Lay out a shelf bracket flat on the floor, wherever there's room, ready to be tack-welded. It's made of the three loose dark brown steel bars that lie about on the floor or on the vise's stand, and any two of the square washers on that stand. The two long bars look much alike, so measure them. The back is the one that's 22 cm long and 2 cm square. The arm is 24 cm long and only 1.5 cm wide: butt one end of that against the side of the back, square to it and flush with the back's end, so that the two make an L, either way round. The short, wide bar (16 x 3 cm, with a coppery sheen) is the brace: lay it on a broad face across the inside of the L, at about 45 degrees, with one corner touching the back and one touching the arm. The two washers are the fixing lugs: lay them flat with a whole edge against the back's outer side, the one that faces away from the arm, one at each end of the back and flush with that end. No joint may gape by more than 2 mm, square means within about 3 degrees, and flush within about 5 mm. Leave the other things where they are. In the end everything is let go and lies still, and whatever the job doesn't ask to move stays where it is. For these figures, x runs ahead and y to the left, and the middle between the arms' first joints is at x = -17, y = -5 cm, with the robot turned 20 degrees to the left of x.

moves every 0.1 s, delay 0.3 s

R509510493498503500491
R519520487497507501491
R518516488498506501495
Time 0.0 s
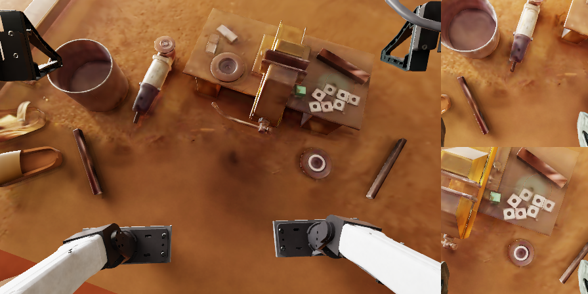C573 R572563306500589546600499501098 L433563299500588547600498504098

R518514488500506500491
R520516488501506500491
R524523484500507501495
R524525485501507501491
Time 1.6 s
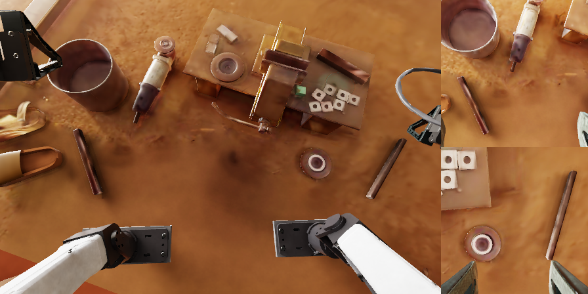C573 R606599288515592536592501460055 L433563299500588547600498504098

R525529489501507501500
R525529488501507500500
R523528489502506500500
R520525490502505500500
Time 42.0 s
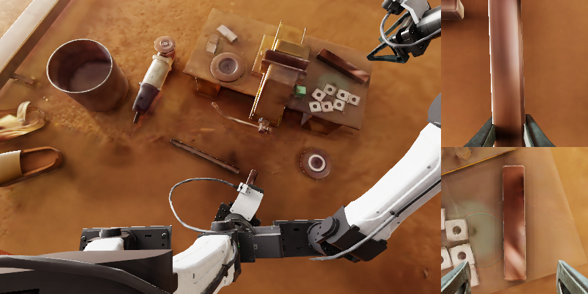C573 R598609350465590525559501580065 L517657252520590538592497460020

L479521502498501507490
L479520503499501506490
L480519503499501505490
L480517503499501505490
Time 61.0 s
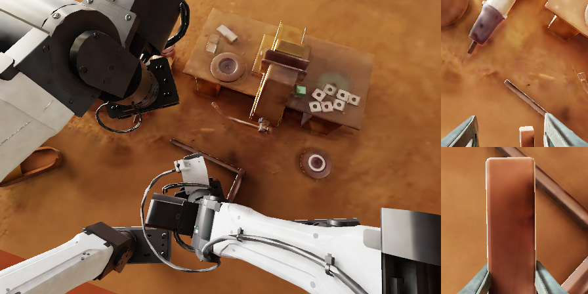C573 R487642266482589543595503532030 L469590302487592538595501530049

R514533499497497495490
R517530498497498494490
R518528498497498494490
R518526498497498495490
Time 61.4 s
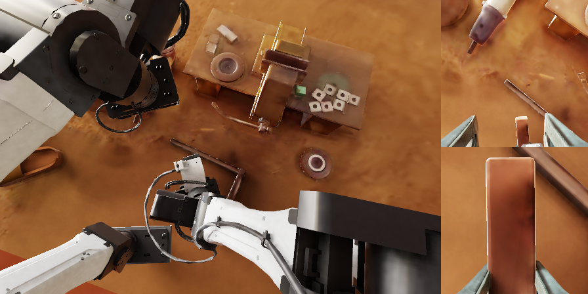C573 R485652268481589542594504534030 L469590302487592538595501530049

R520524498497498495490
R523523498497499494490
R524522498497499493490
R523521500497499494490
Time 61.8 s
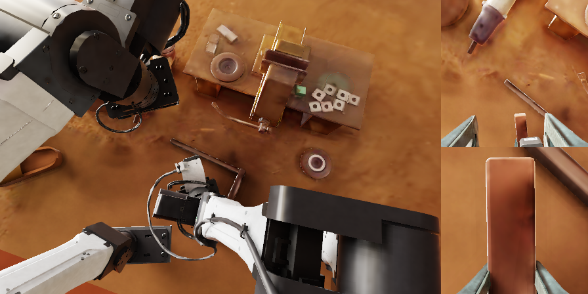C573 R485656268480589542594505535030 L469590302487592538595501530049

R521519501497498496490
R520517499497498496490
R520516497497498494490
R519515496497498494490
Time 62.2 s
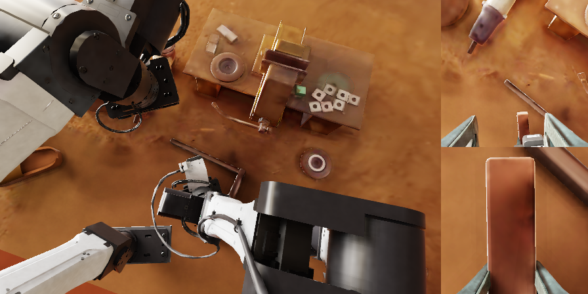C573 R486658269480589542594505535030 L469590302487592538595501530049

R518515496497498494490
R518514496497499494490
R518514496497499494490
R515511497498499496490
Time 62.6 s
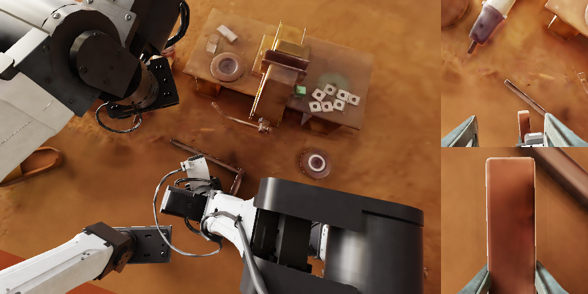C573 R487659269479588542593505535030 L469590302487592538595501530049

R508507498498499498490
R503503499
hold
hold
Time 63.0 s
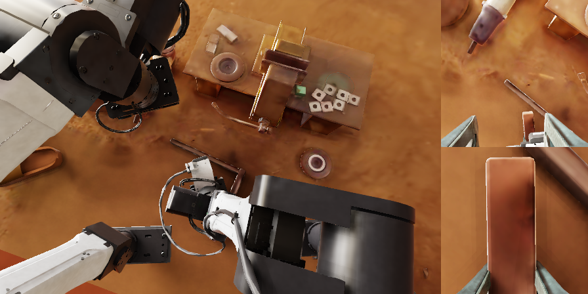C573 R491662269483590540593502536030 L469590302487592538595501530049

hold
hold
hold
R504501501
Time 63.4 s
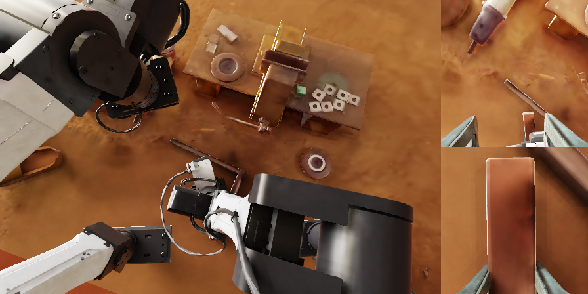C573 R491663268483590539593502536030 L469590302487592538595501530049

R506502502500501499490
R509502502
R506501502
R505501502
R503499503
R504499502
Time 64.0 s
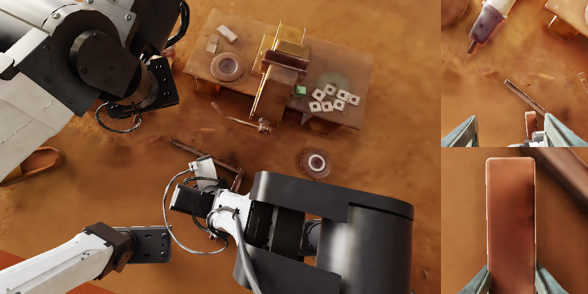C573 R493663269483591539593502536030 L469590302487592538595501530049

R504499502
R503498501
R502497502501499501490
R502497501
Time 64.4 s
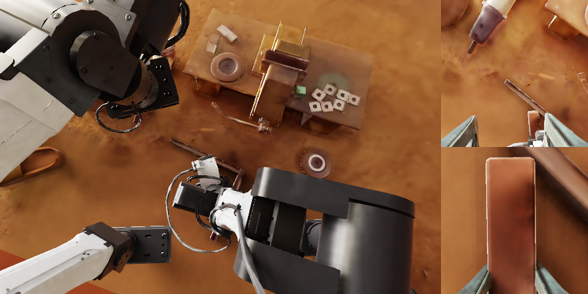C573 R495664270484591539594502535030 L469590302487592538595501530049

R502497501
R501497501
R501497501
R501497501
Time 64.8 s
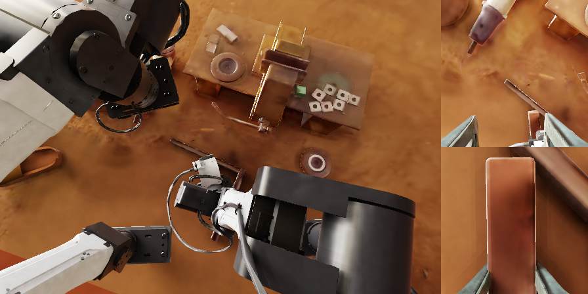C573 R495664270483590539593502536030 L469590302487592538595501530049

R501497501
R499497501
R498497501
R498497501
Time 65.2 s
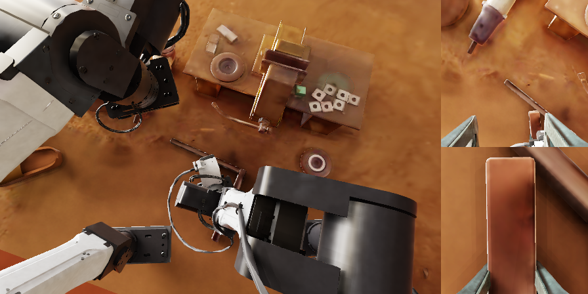C573 R496664270483590539593502536030 L469590302487592538595501530049

R498498501
R498499501
R498499501
R498499500
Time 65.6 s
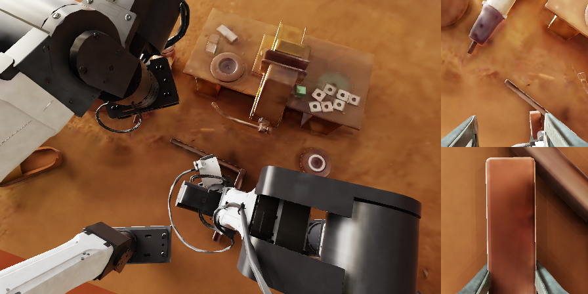C573 R496664270483590539593502536030 L469590302487592538595501530049

R498499501
R498499501
R498499500500500500523
R498499500500500500523
R498499500500500500519
hold
R500502499
R499502499
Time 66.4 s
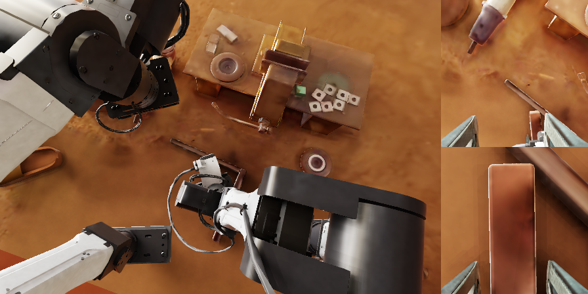C573 R495663270483590540593502536051 L469590302487592538595501530049

R495494500500500502500
R492486501500500503500
R496476504500500504500
R499469506501500505500
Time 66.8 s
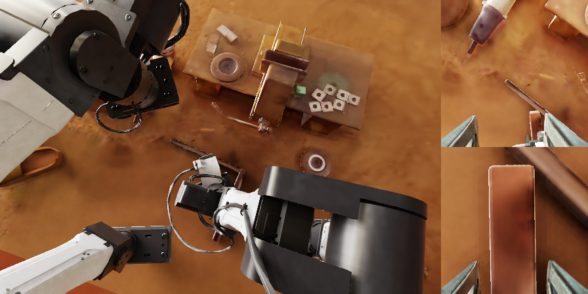C573 R495663271483590540593502536051 L469590302487592538595501530049

R517465513499500504500
R535466517
R548466518497495499500
R548466516496489498500
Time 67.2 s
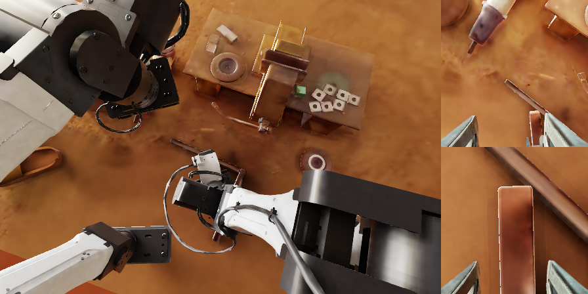C573 R495654273480589541594505535051 L469590302487592538595501530049

R547467513495483496500
R545469509494479494500
R545472506492476492500
R541468509493475494500
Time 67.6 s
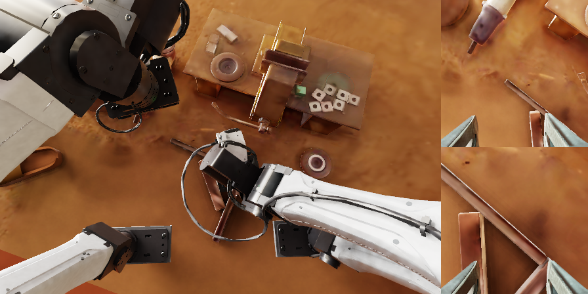C573 R510639282481589541595505532051 L469590302487592538595501530049

R531468512495476497500
R525473511495476498500
R523478509495477498500
R512485507497482500500
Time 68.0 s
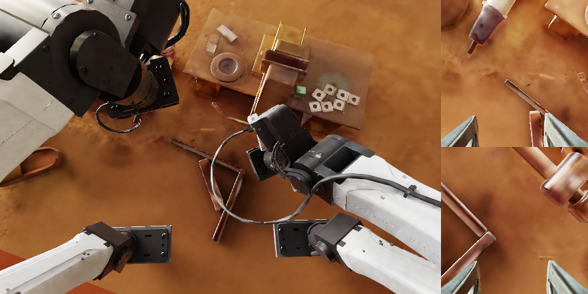C573 R530629286488595529590498543051 L469590302487592538595501530049

R513487508496482500500
R520488509494483499500
R527486513494483498500
R516491511496485500500
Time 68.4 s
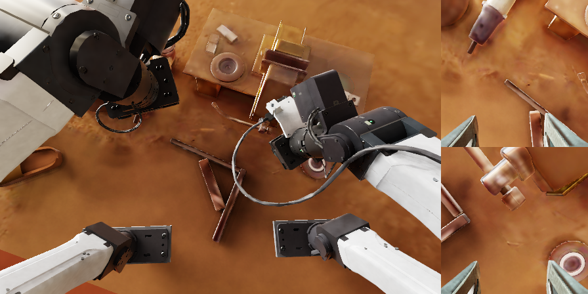C573 R540622289489597523583496555051 L469590302487592538595501530049

R516493513496484500500
R521494514494484500500
R527493519494483499500
R528495522496482500489
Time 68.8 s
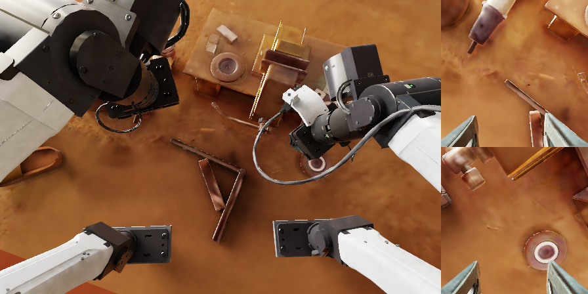C573 R550617292492598516577496564051 L469590302487592538595501530049

R529498524496482500489
R529500524496482500494
R529502525496483500500
R530504526497483499500
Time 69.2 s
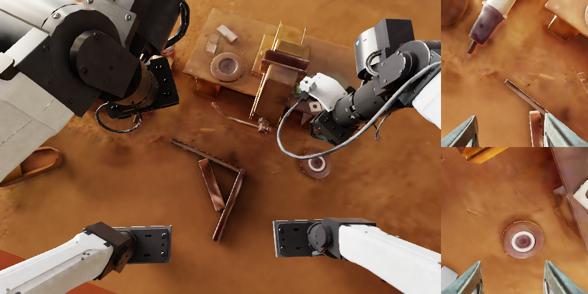C573 R560615299494599509569498572044 L469590302487592538595501530049

R532505526497484498500
R521506517497488499500
R522507517497489499500
R525509519497489500500
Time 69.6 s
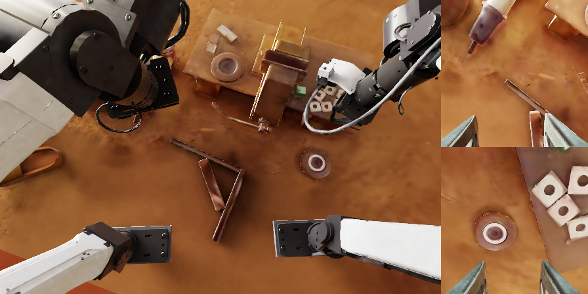C573 R572614308496600505559499581041 L469590302487592538595501530049

R532511524497489499500
R523511516497491500500
R522511516497491500500
R522511517498492501500
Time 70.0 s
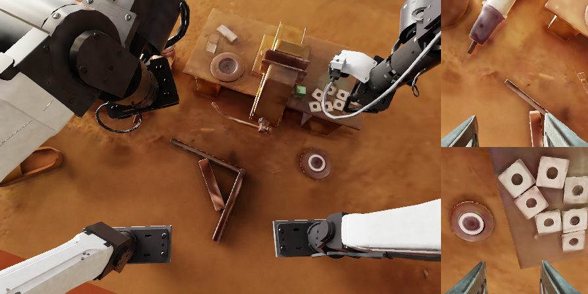C573 R580614315498600503551498586041 L469590302487592538595501530049

R524512518498493501500
R520513513497494501500
R513511509497495501500
R510511508498495502500
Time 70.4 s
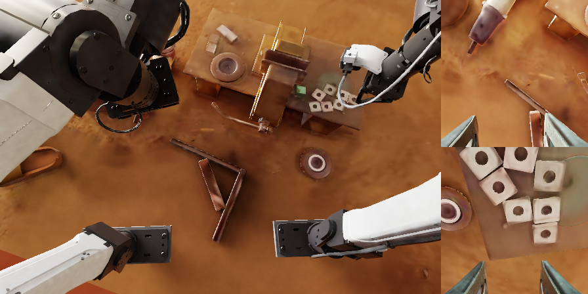C573 R589616321500600503545498589041 L469590302487592538595501530049

R509511507498496502500
R508511506498497502500
R507511505497497502500
R506511505497497502500
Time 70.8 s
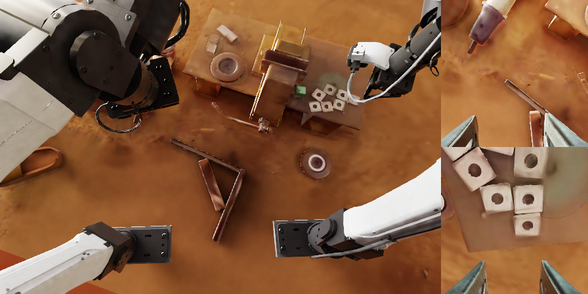C573 R594617324502600502542498591041 L469590302487592538595501530049

R506511505498498502500
R506511504498498503500
R505511503498498503500
R503511502498498503500
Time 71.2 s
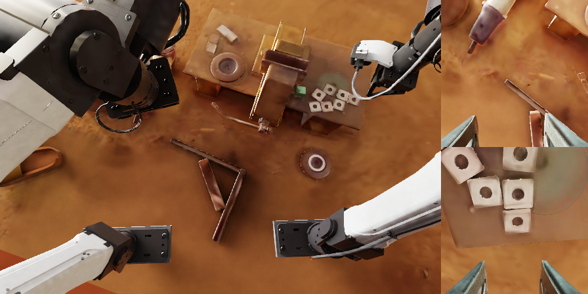C573 R597618326502600501540498592041 L469590302487592538595501530049

R500511501497499503500
R499510501498499503500
R498510501498499503500
R498510500498500503500
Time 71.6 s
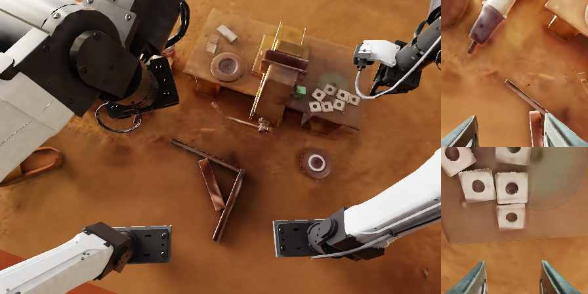C573 R599618327502600501538498592041 L469590302487592538595501530049

R498510501498500503500
R499508500
R499504500
hold
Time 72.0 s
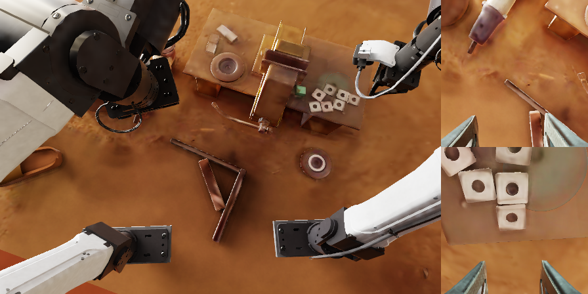C573 R599619327502600500538499592041 L469590302487592538595501530049

hold
R498500501
hold
hold
hold
